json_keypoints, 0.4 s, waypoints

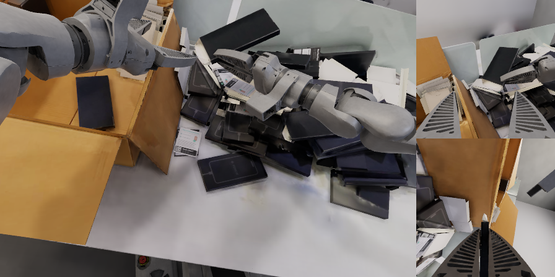R 714 -7 239, 76 58 -30, 3 43 90, 15. L 682 130 310, 61 -61 -50, -73 -68 -6, 119. Camera 256 188 686, 43 -24 -87, -17 -97 18
{"right": {"points": [622.9, -77.2, 274.1, 713.3, -14.9, 222.7, 714.2, 0.1, 254.4]}, "left": {"points": [609.5, 204.0, 370.5, 631.5, 83.2, 306.2, 733.3, 177.2, 314.0]}}

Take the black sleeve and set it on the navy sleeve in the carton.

{"right": {"points": [572.2, -34.7, 283.4, 647.3, 51.8, 246.3, 643.2, 60.6, 263.8]}, "left": {"points": [615.0, 162.8, 386.2, 613.5, 41.9, 317.7, 732.1, 115.6, 328.2]}}
